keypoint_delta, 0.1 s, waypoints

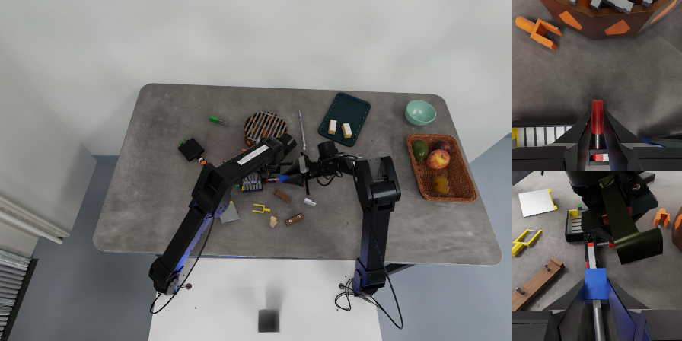R 131 964 509, -86 50 -4, -2 4 100, 24. L 59 957 543, -6 95 30, 100 4 8, 10. Camera 979, 2 87 49, 100 -2 0

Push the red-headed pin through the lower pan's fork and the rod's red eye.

R500501499499499526500497478 L504501492491502489512503492
